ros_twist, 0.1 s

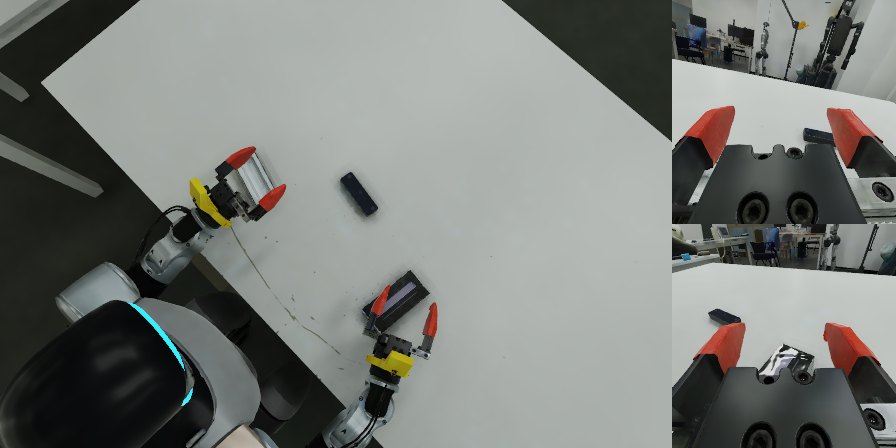R 290 -154 94, 91 41 -6, 41 -91 -4, 72. L 274 165 106, 99 -9 11, -11 -97 22, 87. Camera 204 -79 811, 13 13 -98, 71 -71 0

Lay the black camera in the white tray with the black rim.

right_twist: {linear: {x: 0.073, y: 0.141, z: -0.024}, angular: {x: -0.64, y: 0.42, z: 0.89}}
right_gripper: {position: 0.052}
left_twist: {linear: {x: -0.111, y: 0.205, z: 0.110}, angular: {x: 0.01, y: 0.00, z: 0.68}}
left_gripper: {position: 0.087}
